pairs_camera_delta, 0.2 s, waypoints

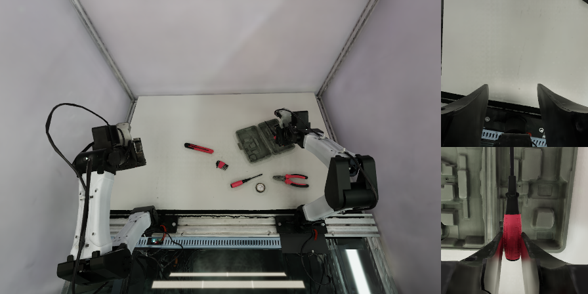R 280 -35 907, -21 -12 97, 93 -34 16, 21. L -325 56 723, -9 -6 99, 98 -19 8, 60. Camera 851, -3 -51 -86

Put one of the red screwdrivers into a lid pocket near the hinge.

R: position x=+4 y=+5 z=+8 rotation rx=-0.9 ry=+0.6 rz=+0.9 grip=-21 | L: position x=+0 y=-1 z=-1 rotation rx=+0.0 ry=-0.2 rz=-0.2 grip=+1
